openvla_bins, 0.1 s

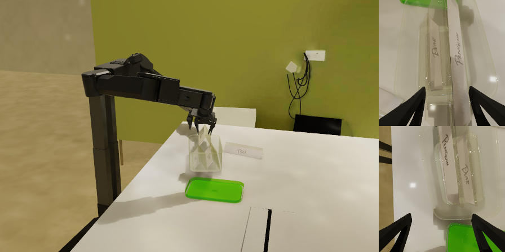R 47 16 1742, -16 79 59, 96 26 -9, 83. L 77 33 1930, -5 92 -39, -100 -4 3, 60. Camera 807, 0 -94 -34

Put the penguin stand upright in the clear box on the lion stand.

128 129 129 128 128 129 213 127 128 127 128 128 128 48
